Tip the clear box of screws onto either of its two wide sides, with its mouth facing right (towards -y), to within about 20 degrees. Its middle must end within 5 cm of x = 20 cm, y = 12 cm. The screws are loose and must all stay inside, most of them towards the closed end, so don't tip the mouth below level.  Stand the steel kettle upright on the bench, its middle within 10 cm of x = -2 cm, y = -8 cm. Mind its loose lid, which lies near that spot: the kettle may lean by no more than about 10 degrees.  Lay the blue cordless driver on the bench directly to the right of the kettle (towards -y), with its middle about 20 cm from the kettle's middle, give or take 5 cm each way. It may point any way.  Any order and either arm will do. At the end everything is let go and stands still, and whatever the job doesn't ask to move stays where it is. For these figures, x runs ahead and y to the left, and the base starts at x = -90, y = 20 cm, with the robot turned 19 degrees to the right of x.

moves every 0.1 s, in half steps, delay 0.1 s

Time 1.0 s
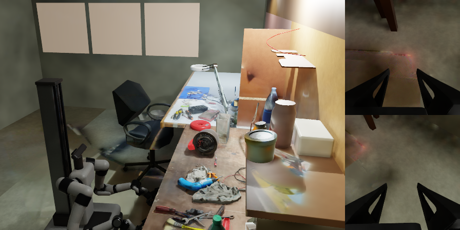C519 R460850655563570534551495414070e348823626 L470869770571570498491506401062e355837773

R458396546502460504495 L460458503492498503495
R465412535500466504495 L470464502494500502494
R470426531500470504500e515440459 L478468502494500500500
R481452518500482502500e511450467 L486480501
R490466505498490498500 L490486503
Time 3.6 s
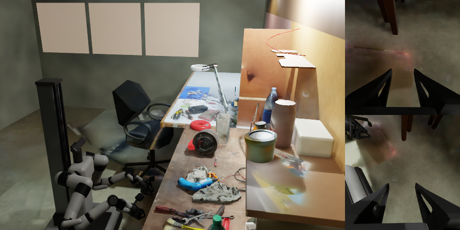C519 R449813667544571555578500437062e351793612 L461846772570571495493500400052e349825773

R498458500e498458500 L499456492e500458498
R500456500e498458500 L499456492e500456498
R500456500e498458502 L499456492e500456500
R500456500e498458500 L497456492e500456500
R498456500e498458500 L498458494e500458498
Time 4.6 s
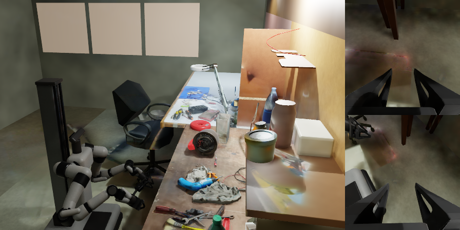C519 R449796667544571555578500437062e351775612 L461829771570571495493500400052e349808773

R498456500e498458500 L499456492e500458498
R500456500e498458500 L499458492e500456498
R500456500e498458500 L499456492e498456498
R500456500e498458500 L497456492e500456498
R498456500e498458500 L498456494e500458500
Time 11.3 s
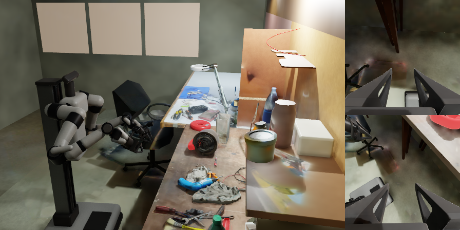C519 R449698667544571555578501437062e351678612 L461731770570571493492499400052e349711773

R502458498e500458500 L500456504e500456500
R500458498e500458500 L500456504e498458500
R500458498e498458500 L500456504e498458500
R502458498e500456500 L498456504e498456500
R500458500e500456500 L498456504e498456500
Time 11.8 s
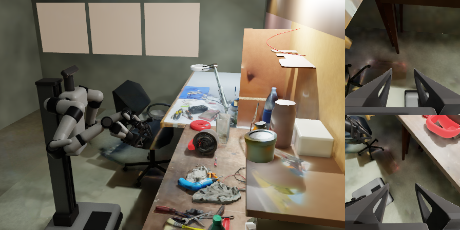C519 R449690667544571555578500437062e351670612 L461724770570571493492499400052e349703773

R500458500e500456500 L500456504e498456500
R500460498e500456500 L500456504e500456500
R500460498e500458500 L498456504e498456500
R502458498e500458500 L500456504e498458500
R502458500e500456500 L500456504e498456500
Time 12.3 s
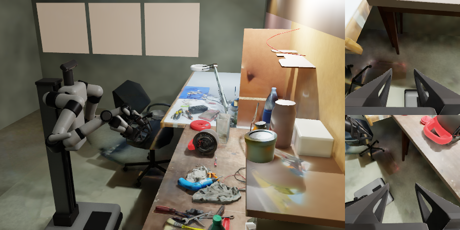C519 R449681667544571555578500437062e351661612 L461715770570571493491499400052e349694773

R500458500e500456500 L500456504e498456500
R500458498e498456500 L500456504e498456500
R500460498e498458500 L500456504e498458500
R500460500e500458500 L500456504e498458500
R502458500e500458500 L500456504e498458500
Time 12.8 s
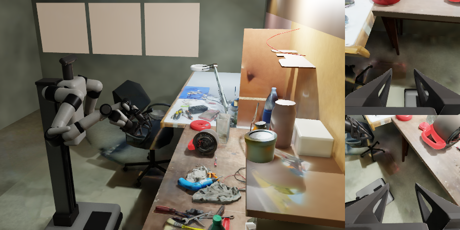C519 R449672667544571555578500437062e351652612 L461705770570571493491499400052e349684773

R500458498e500456500 L500456504e498456500
R500460498e498456500 L498456504e498456500
R500460500e498458500 L500456504e498456500
R502458498e500458500 L500456504e498456500
R502458498e500456500 L500456504e498456500
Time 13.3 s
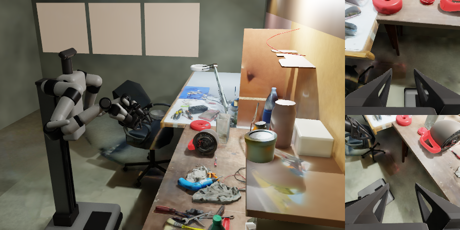C519 R449663667544571555578500437062e351643612 L461696770570571493491499400052e349676773

R500460500e500458500 L500456504e498458500
R500458500e500458500 L500456504e498458500
R502458498e498458500 L500456504e498458500
R500460498e498456500 L500456504e498456500
R500460500e498456500 L500456504e498456500
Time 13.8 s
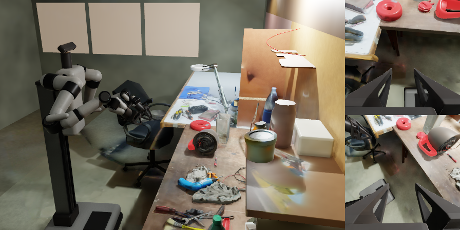C519 R449655667544571555578500437062e351635612 L461689770570571493491499400052e349668773

R500460500e500456500 L500456504e498456500
R502468498e500468500 L500466504e498468500
R502482498e500482500 L500480502e498482500
R500496498e498492500 L498492504e498492498
Re498496500 L498496504e498496498
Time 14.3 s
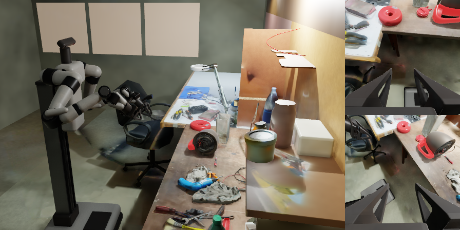C519 R449649667544570555578501437062e351629612 L461682770570571493491499400052e350662773

Re498498500 L498498504e498496500
Re498498502 L498498504e498496500
L500498504
L500498504
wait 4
B505498504
B510497509
B514495513
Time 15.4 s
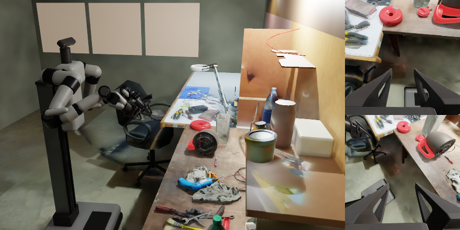C519 R450649667544571555578501437062e352629612 L461682771570571494492499400052e350662773

B518494514
B519493515
B519493515
B519493515
B519493515
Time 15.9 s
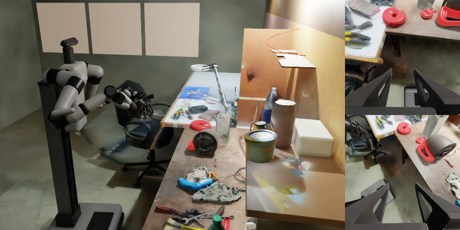C519 R457649669542571557580501440062e361629610 L464682773570571497496499400052e353662772

B518493515
B518493515
B518493515
B519493515
B519493515
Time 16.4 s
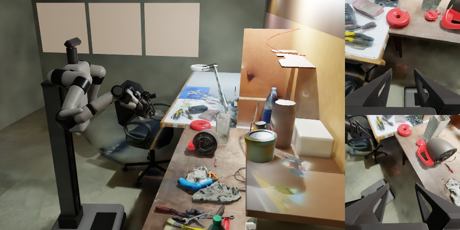C519 R464649672540571559582501443062e370629609 L467682776570571499500499400052e356662770

B519493515
B519493515
B519493514
B519493515
B519493515
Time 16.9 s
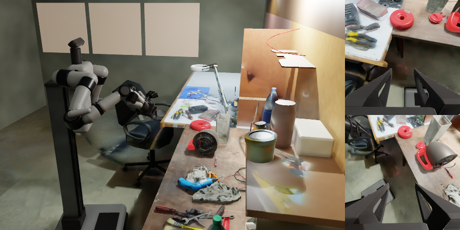C519 R471649674537571560585501447062e380629608 L470682779570571502504499400052e360662769

B519493515
B518493515
B518493515
B518493515
B519493515
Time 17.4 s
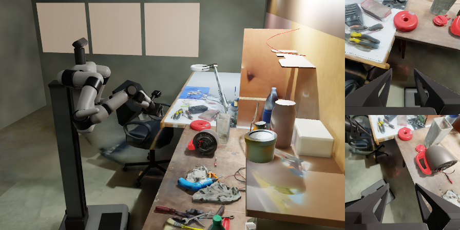C519 R479649678535571562587501450062e391629608 L474682782570571505508499400052e364662767

B519493515
B519493515
B519493515
B518493515
B518493515
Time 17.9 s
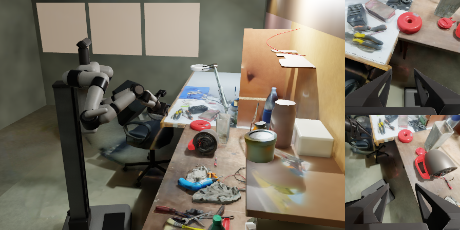C519 R486649681532571563589501454062e400629608 L476682785570571508512499401052e367662766

B518493515
B519493514
B519493514
B519493515
B519493515
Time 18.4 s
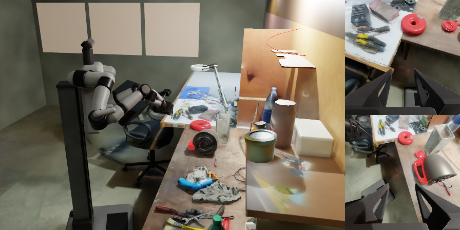C519 R493649685530571564590501457062e411629608 L480682788569571511516499401052e371662765

B518493515
B518493515
B518493515
B518493515
B519493515
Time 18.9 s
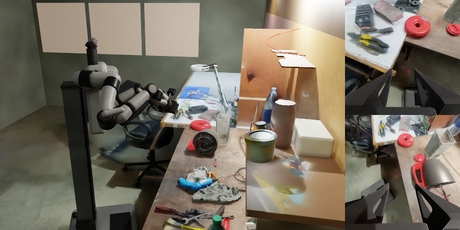C519 R499649689527571565592501461062e420629609 L482682792569571513520499402052e374662764

B519493515
B519493515
B519492515
B518492515
B518492515
